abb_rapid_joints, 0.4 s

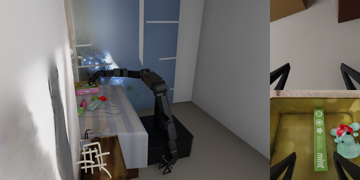R joints -76 58 69 -53 -77 10 46, 738 -523 92, 72 3 -70, 7 -100 3, 72. L joints -8 -19 7 1 -4 0 59, 156 455 -492, 79 20 -58, 0 -95 -32, 99. Torso joints 253. Base. Camera 717 1547 796, -25 -90 -37, -96 26 0
T_ROB_R: MoveAbsJ [-76.0,57.7,69.2,-53.3,-77.5,10.3,46.4], vmax, fine, tool0;
T_ROB_R: g_MoveTo 71.7;
T_ROB_L: MoveAbsJ [-8.4,-19.0,7.0,0.6,-4.3,-0.4,59.4], vmax, fine, tool0;
T_ROB_L: g_MoveTo 99.3;
Set_torso [252.7];
Set_base [0.0,0.0,0.0];

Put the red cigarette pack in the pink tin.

T_ROB_R: MoveAbsJ [-76.3,60.3,69.2,-65.7,-77.4,3.8,50.3], vmax, fine, tool0;
T_ROB_R: g_MoveTo 72.0;
